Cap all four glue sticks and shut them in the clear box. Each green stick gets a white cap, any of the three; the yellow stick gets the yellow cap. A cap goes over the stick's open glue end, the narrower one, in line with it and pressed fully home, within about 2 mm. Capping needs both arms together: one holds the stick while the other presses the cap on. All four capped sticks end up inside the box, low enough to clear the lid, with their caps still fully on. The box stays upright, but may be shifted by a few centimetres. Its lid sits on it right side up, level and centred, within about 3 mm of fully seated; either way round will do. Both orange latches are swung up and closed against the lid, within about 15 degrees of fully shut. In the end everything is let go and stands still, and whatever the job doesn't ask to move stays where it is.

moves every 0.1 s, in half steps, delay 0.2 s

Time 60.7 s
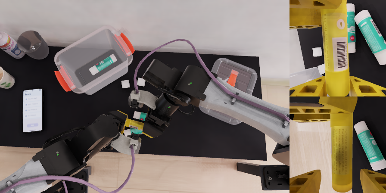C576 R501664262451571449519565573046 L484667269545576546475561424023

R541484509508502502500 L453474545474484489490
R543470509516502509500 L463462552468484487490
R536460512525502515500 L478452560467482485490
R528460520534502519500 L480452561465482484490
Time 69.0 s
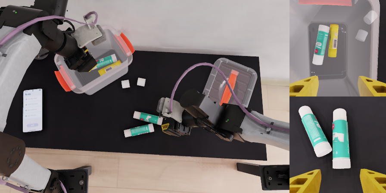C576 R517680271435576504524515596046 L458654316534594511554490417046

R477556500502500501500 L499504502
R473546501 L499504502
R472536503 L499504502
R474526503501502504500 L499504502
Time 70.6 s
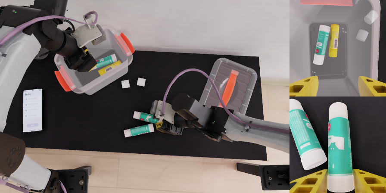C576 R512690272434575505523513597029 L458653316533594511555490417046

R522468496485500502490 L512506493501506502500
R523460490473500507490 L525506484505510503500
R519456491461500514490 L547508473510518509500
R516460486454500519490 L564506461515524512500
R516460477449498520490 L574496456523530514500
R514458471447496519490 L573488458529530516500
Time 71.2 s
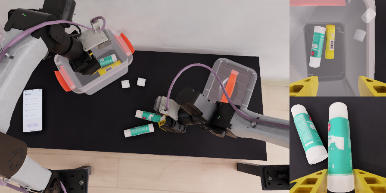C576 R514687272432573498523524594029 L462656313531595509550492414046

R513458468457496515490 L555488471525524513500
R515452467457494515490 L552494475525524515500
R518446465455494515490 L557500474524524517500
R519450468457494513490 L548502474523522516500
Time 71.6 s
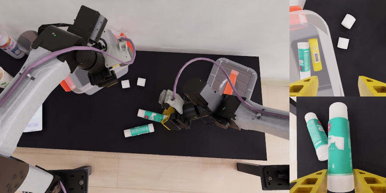C576 R516684271427566484522544587029 L475655305526596513535504406046

R524446465456494511490 L557504472523526516500
R527444460454492510490 L558506476524526517500
R527446460458492509490 L548506482521522516500
R530440456454492508490 L543530493520526518500
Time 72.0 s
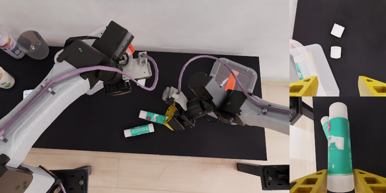C576 R518678269423558473518560578029 L485657300520596518520514403046

R536434452450490509490 L538556506519528522500
R532442457457490507490 L527562514516524519500
R535440454457490507490 L514576524515524523500
R533442453457490505490 L507572529515526521500
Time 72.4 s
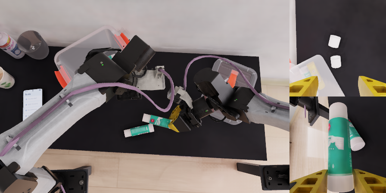C576 R521671266422549461514574565029 L493660297515596524506524403046

R533446455460490504490 L504562530514524516500
R530448458464490505490 L503558528512522516500
R528454464468492504490 L504550522511518513500
R528458466472492503490 L505546520510516511500
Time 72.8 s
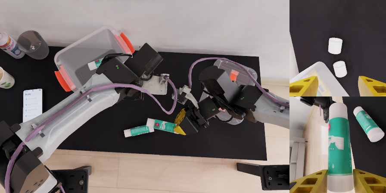C576 R524664262422540451511585552029 L494671301509596528491529405046

R525462469475492502490 L503542513508514510500
R521468475481494503490 L502534509504512507500
R521470477483494502490 L503532505503508505500
R520470479485496502490 L501532504501506504500
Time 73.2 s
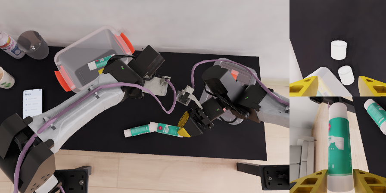C576 R526661259423535447510589545029 L495675303507595530485531406046

R520468479485496502490 L501534504
R520468479485496502490 L499538504
R520470479485494502490 L497536503
R518476480487496503490 L496530501
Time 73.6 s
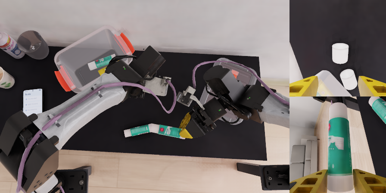C576 R527659258423533445509590542029 L495677304507595531483532407046

R517480484489496503490 L496524499
R514480485491496504490 L496520499
R512480487491496504490 L496520499
R511480489493496504490 L494520498
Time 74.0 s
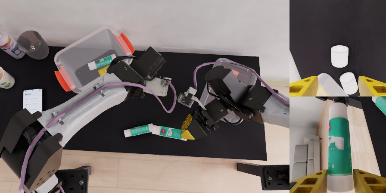C576 R528659257424532444510591540029 L496679305507595531482532407046

R511480489493496504490 L494520498
R511480489493496502490 L495520497
R511480489493496502490 L495520497
R511480489493496504490 L495520497
R509480490495496505490 L495520497
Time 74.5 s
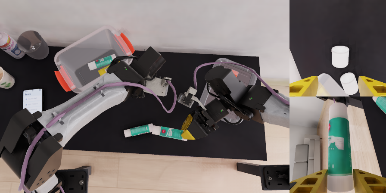C576 R528658257424532444510592539029 L496679305507595531482532407046

R509480490495496505490 L495520497
R508480492495498505490 L495518497
R509478490495498505490 L496510499
R508480492495498505490
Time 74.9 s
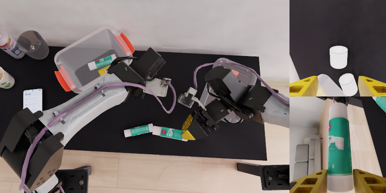C576 R528659257424532444510592538029 L495680304506595531481532407046

R509480490497496505490
R509480490497496505490
R509480490497496505490
R509480490497496505490
R509480490497496505490
R509480490497496505490
R508482492497496505490
R506488493
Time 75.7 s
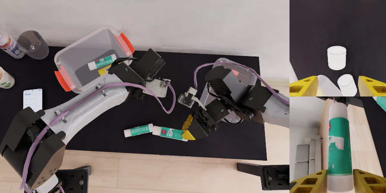C576 R528658256424531443510592538029 L495681304506595531481531407046

R505496495
R503500497
R503502497
hold
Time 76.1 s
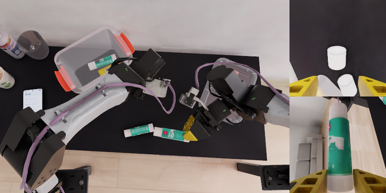C576 R529656256424529442507592537029 L495681304506595531481531407046

L501498502
L505496503499498504500
L507502506498496508500
L506508508497494510500
L506512508496492514500
L505514505496490515500
L504514507495490517500
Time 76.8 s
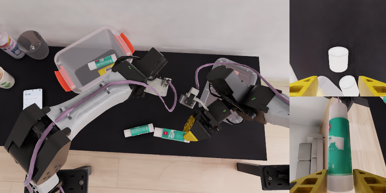C576 R529656255424529442507593537029 L495683306502595530480530407046

L500516506495490519500
L497518505495492517500
L495522505496492515500
L491526504497494510500
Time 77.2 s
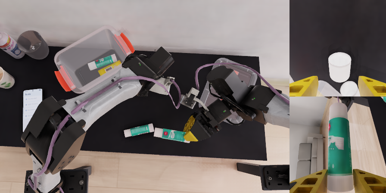C576 R529656255424529442507593537029 L496686307494596528481527406046

L492530506498496506500
L494526507
L492524506
L495518503
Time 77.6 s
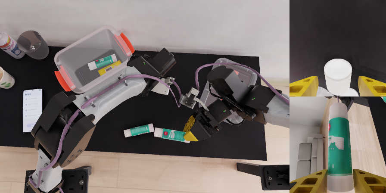C576 R529656255424529442507593537029 L496691308489596527480524405046

L494512500
L494508500499498504460
L494508500499498504460
L494508500499498504474
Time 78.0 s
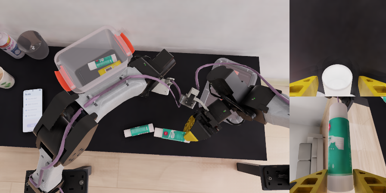C576 R529656255424529442507593537029 L496692308489596527480525405037

L494508498498498501474
L494508500498498501474
L495486495
L497464489497500503490
R506496502497502497490 L492444475506498500490
R510490503495502495490 L488422466516496494490
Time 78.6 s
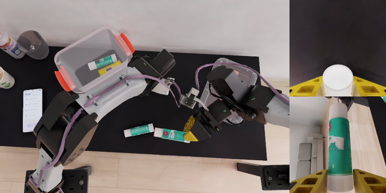C576 R529656255424529442507593537029 L496692309489595527480525405027

R518486501492502490490 L479410453531492485490
R521482499489502487490 L480404449541490478490
R525472500488500482490 L478414451549488472490
R526464503487502480490 L476426456552486468490
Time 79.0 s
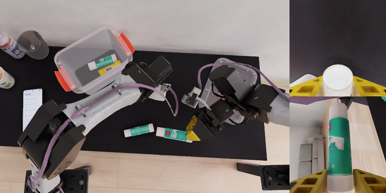C576 R531655255424530442511593534029 L491686301488594532480529406027

R530456504483502477490 L474436458552484466490
R537456502481502472490 L475438460553484465490
R522460504480502468490 L480436459554484461490
R507464506478502465490 L483434456555484459490
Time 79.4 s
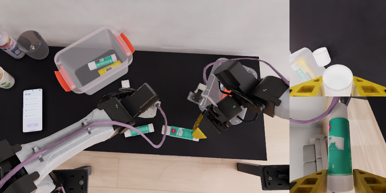C576 R535650257426532441519594528029 L484679289496587550486549414027

R477488508484502469490 L492428452553484456490
R455516513484502473490 L501426451551484456490
R447540513488502476490 L520426458547484457490
R444542510491502479490 L528432466541484461490
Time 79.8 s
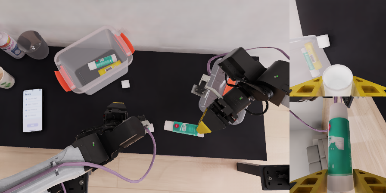C576 R535641259428534440526594522029 L480673278507573568495568427027

R456532511495502486490 L524444481531484469490
R461524514499504489490 L523452492523484475490
R465522515500504492490 L521458497515484481490
R465522513500502492490 L527460499510488484490
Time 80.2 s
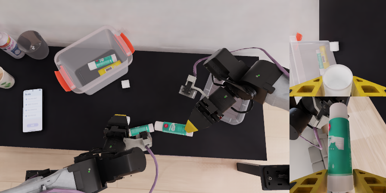C576 R529644260430535438532593518029 L484666270515560579505579439027

R468524510500502492490 L530460498507490488490
R473524509500502492490 L523464500507492488490
R477524508500502492490 L519468499507492489490
R477524510500502492490 L518472501505492491490
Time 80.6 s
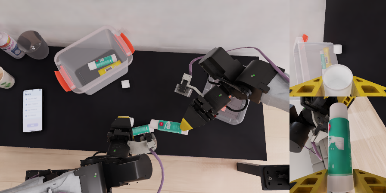C576 R526645261430535438532593517029 L488664269515556581510581442027

R475524510500502492490 L522472502504494493490
R473524509500500492490 L522470502505494491490
R475524508502500492490 L518472501505494491490
R480522507502502492490 L514474502504494493490
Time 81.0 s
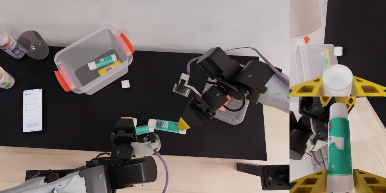C576 R524645261430535438532593517029 L490663268515556582511581443027

R486522507500502492490 L510476503504494493490
R486522507500502492490 L507476504506494493490
R488522505500502492490 L505476503506496493490
R488522505500502492490 L507476504505496491490
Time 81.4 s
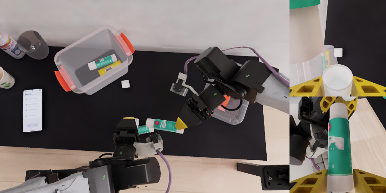C576 R523645261430535438532593517029 L491662268514556582511581442027

R488522505500502492490 L507478504505496491490
R489522503500500492490 L507478504505496491490
R489522503500500492490 L507478504505496491490
R489522503500500492490 L507478504505496491490
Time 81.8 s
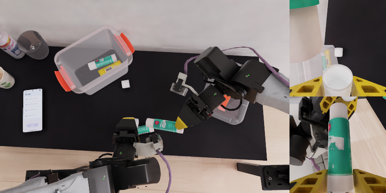C576 R523645261429535439532593517029 L491662268514556582511581443027

R489522503500500492490 L507478504505496491490
R489522503500500492490 L507478504504496493490
R491520504500500492490 L508480502504498493490
R496514501500502494490 L504486501
R499506502 L500492500
L500494500
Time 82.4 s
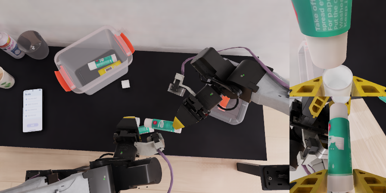C576 R521648262431537438534592517029 L492660268514554583514582444027

L500494500
L500494500
L500494500
L500494500
L500494500
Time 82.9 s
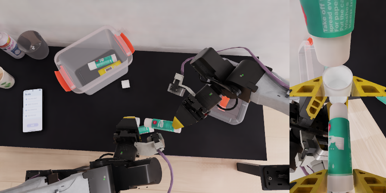C576 R521648262431538439535592517029 L492660268514554583514582444027

L500494500
hold
hold
hold
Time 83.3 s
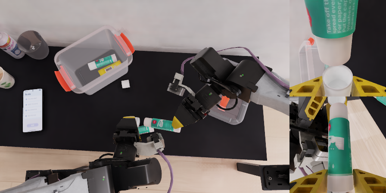C576 R521648262430538439535592517029 L492660269515554583515582444027

hold
R500496500
R500496500
R501498498 L508500502
R502498499498500499490 L514498502502504499490
L520496503505506497490
R500498500 L526494505505506497490
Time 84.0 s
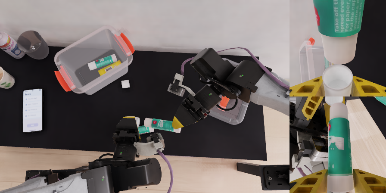C576 R521649262431538439536592517029 L492659269515553583515582445027

R499496502499500502490 L524498504504506499490
R499496502 L523500506504506499490
R499496502 L519502505504506501490
R499496502 L518504503504506501490
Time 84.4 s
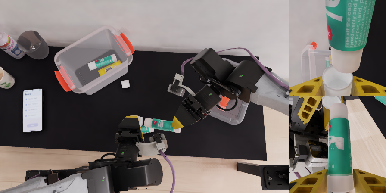C576 R521649262431538439536592517029 L495658269518551584517582446027

R498496501501500502490 L518502503
R498496501 L520502503
R497496503 L522500504501506496490
R497494503503500505490 L524498502502506494490
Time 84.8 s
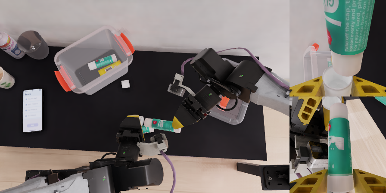C576 R521649262431538439536592517029 L495658269518550585515584447027

R492496506505502505490 L529494500500506492490
R487498509507502504490 L536492497499504487490
R480500511509502505490 L547484494497506481490
R478502513511502505490 L560474491497508474490
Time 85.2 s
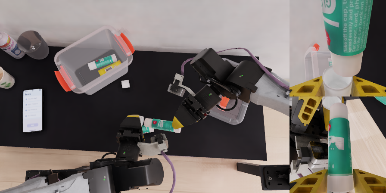C576 R521649262430538439536592516029 L495658269518550585513584448027

R476506514511502505490 L570464488498508468490
R475510516512504503490 L576458487499508465490
R481514518511506499490 L563464490500506469490
R480518520509506498490 L561464489500506469490
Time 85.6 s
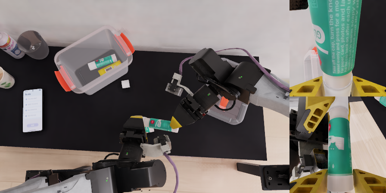C576 R520648262429536439532593518029 L498657269521550584514584447027

R478520519511506499490 L565462488501508467490
R478520521510506501490 L570458486501510465490
R480522520512504501490 L568460487501510467490
R480524521510504501490 L573458484500510463490
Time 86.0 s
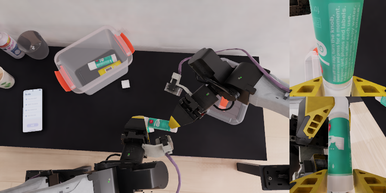C576 R519648262429536440533593516029 L499656269520548585516584448027

R480526521510506503490 L577456483500510461490
R477526523510506503490 L579454482500512461490
R480528521508506502490 L577456483502512461490
R482526522508506502490 L573458484502510461490
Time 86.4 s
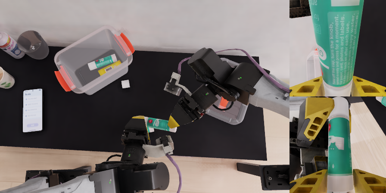C576 R518648262428535440533593515029 L499656268520547586516585450027

R484528523508506502490 L573458484502510461490
R484528523508506500490 L573460484500510461490
R484528523508506500490 L573460484500512461490
R484528523511506499490 L575460483498512460490
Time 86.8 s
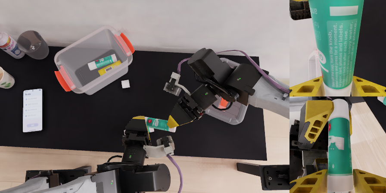C576 R518648262428533439532594513029 L499655268519545587516586452027

R484530521511506499490 L575462483498514460490
R484530521511506499490 L575462483498514460490
R484530521511506499490 L575462483498514460490
R484530521513506499490 L574462485498514460490
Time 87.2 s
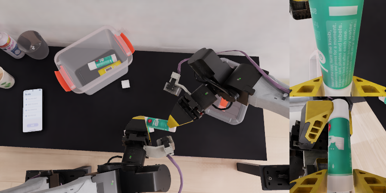C576 R518647263428532439532594512029 L499655268518544588517587453027

R484530521513506499490 L575462483498514460490
R484530521513506499490 L575462483498514460490
R484528521513506499490 L573462482496514460490
R484528521513506499490 L573462482496514460490
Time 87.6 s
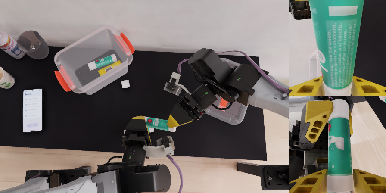C576 R518647263427532439532594511029 L499655268518544588517587453027

R484528521513506497490 L575462483496514460490
R490522516509504498490 L555476490498510470490
R495516511505502497490 L534492497498504483490
R498514508503502497519 L521500499501502490490
R503510505499502496519 L507510504501500496490
R503510505501502496517 L507510504
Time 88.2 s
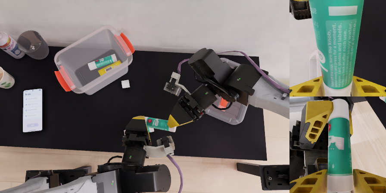C576 R518648263427531439532594511029 L499655268518544588517587453027

R503510505 L501514502
R514506508 L482522506
R527500514 L466528512497498505490
R537498518508500500500 L442526524486496505490
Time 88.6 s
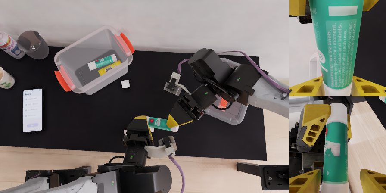C576 R518648263427532439532594511046 L501654268520542588520586454027

R543494524517500505500 L430514537475494502490
R530500518528496512500 L425504548465492499490
R516506510535494516500 L427508549458494503490
R506510502532494513500 L446520533461500508490
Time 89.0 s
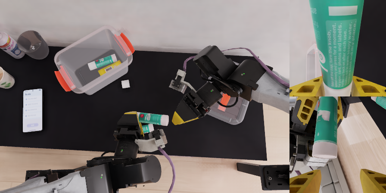C576 R522649265427533440532594513046 L492655273517547587524583450027

R499518502534496513500 L454514531459502508490
R491520504538496514500 L457504536457502505490
R489514503536496514500 L462498533462500502490
R482512504538494514500 L460494535460498502490
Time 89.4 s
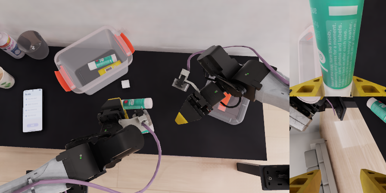C576 R524651266426537443527593525046 L481655282510561578527574439027

R482512506541494517500 L458500534456500503490
R484512504538494514500 L461506529460500504490
R485514502538494514500 L456510532458500503490
R481512503541494515500 L455514529453500504490
